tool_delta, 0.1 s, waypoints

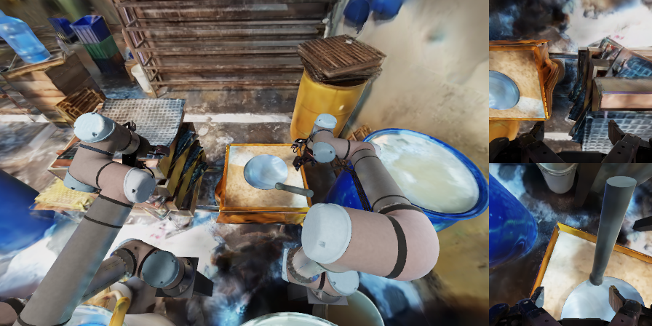R 294 775 580, -5 100 2, -95 -4 -31, 88. L -370 560 496, 4 88 48, -100 2 3, 87. Camera 1724, -2 78 62, 100 2 0

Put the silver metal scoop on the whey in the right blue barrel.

R475565594503514488500
